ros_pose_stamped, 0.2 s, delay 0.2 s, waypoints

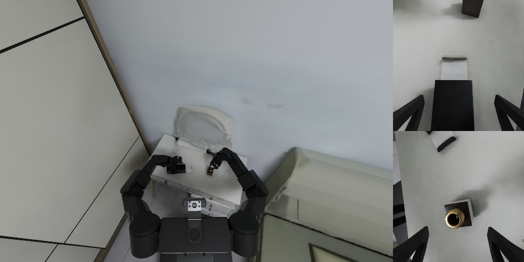R 477 -131 117, -4 43 -90, 87 -43 -24, 70. L 483 111 66, 3 -71 -70, -100 -8 4, 85. Camera -78 -11 1206, 63 0 -78, -1 -100 -1
right_pose: {position: {x: 0.4768, y: -0.1310, z: 0.1166}, orientation: {x: -0.842, y: -0.493, z: -0.094, w: 0.198}}
right_gripper: {position: 0.0696}
left_pose: {position: {x: 0.4830, y: 0.1114, z: 0.0655}, orientation: {x: 0.682, y: -0.622, z: 0.270, w: 0.275}}
left_gripper: {position: 0.0846}

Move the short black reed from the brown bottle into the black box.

right_pose: {position: {x: 0.4800, y: -0.1398, z: 0.1154}, orientation: {x: -0.847, y: -0.487, z: -0.082, w: 0.197}}
right_gripper: {position: 0.0644}
left_pose: {position: {x: 0.4870, y: 0.1116, z: 0.0830}, orientation: {x: 0.695, y: -0.605, z: 0.294, w: 0.252}}
left_gripper: {position: 0.0853}
